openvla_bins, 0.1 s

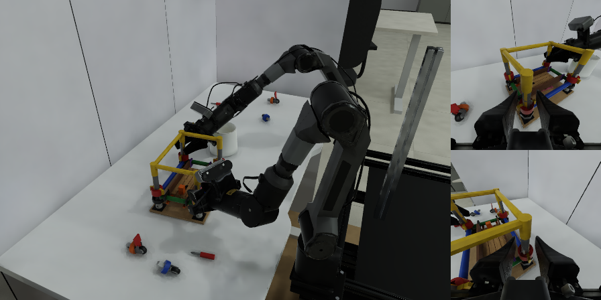R -125 -8 1017, -70 63 -34, -67 -40 63, 36. L -67 101 848, -63 -9 77, 74 -37 56, 35. Camera 643, 0 -84 -55

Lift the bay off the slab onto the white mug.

128 129 128 128 128 128 89 128 128 128 128 128 128 89
